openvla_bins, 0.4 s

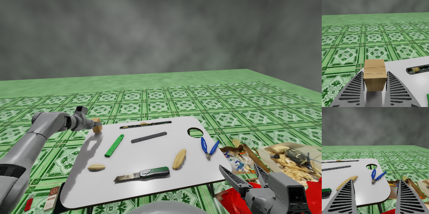R 288 226 483, 0 -17 98, 100 -3 -1, 119. L -449 121 899, 1 18 98, 100 -1 0, 63. Base. Camera 634, 0 -87 -50

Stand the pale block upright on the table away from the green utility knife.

128 128 128 128 128 128 253 124 135 135 128 128 128 122 128 128 128
